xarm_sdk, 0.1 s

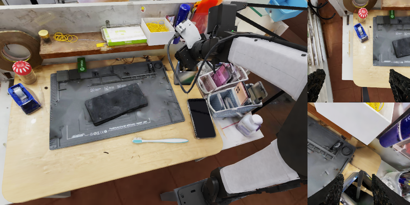R 444 -273 145, 67 13 -73, 45 -86 26, 42. L 274 285 327, 50 2 -87, -1 -100 -2, 94. Camera 53 2 565, 45 -25 -86, -27 -95 13
right.set_servo_cartesian([443.5, -272.9, 144.8, 160.4, -39.2, 40.3])
right.set_gripper_position(379)
left.set_servo_cartesian([274.1, 285.0, 327.2, -178.5, -29.9, -1.1])
left.set_gripper_position(850)

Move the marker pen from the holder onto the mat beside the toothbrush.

right.set_servo_cartesian([444.3, -274.4, 142.0, 160.2, -39.1, 40.0])
right.set_gripper_position(378)
